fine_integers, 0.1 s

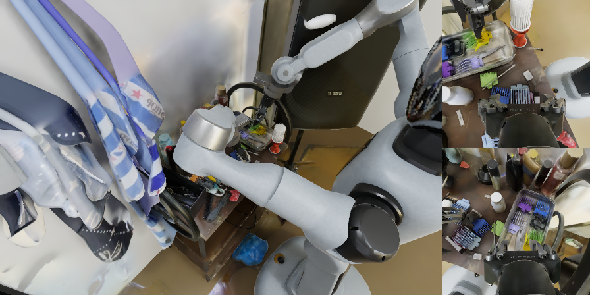R 517 -155 133, 27 8 -96, 42 -91 5, 46. L 456 -8 60, -9 -36 -93, -97 26 -1, 92. Camera 61 533 917, 45 -46 -77, -72 -69 0
51681,-15483,13346,-30211,-6751,-4427,4635,45641,-773,6014,17110,-22404,3417,9168

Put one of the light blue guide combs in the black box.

51676,-15466,13357,-30215,-6761,-4429,4642,45596,-1316,4635,17223,-22329,3315,5772
